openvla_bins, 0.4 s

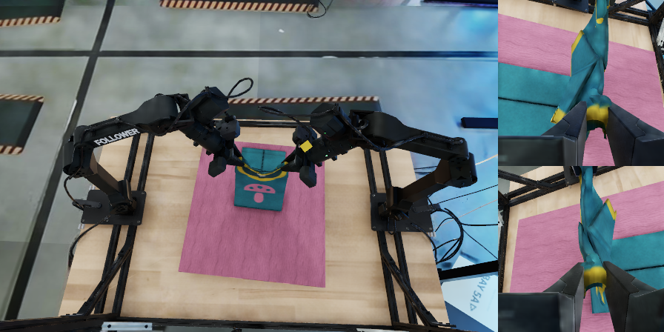R 97 0 778, -73 36 59, 16 -74 66, 12. L -24 -13 786, 68 50 54, -4 75 -66, 12. Camera 1034, 0 -43 -90

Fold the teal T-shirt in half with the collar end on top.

129 124 144 128 128 128 0 129 124 144 127 128 130 0
